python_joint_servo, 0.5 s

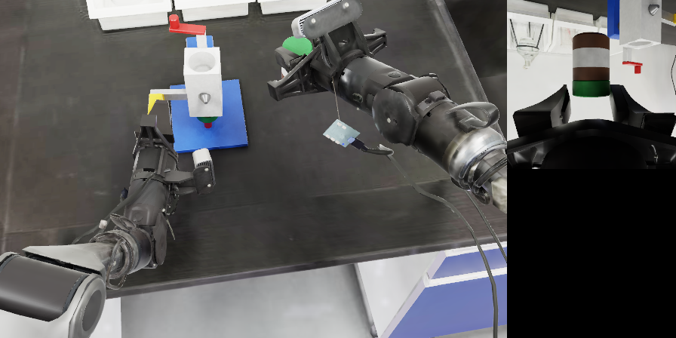R joints 22 109 -88 12 10 -12, 535 -84 265, 84 36 -40, -40 92 0, 40. L joints -23 133 -69 -13 -61 96, 560 117 127, 98 -20 1, -1 -1 100, 19. Camera 13 50 819, 52 -7 -85, -14 -99 0
right.servo_j([0.376, 1.899, -1.538, 0.207, 0.172, -0.204])
right.gripper.move(0.040)
left.servo_j([-0.404, 2.327, -1.201, -0.221, -1.070, 1.684])
left.gripper.move(0.019)

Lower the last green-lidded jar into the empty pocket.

right.gripper.move(0.000)
left.servo_j([-0.400, 2.337, -1.216, -0.208, -1.071, 1.676])
left.gripper.move(0.017)
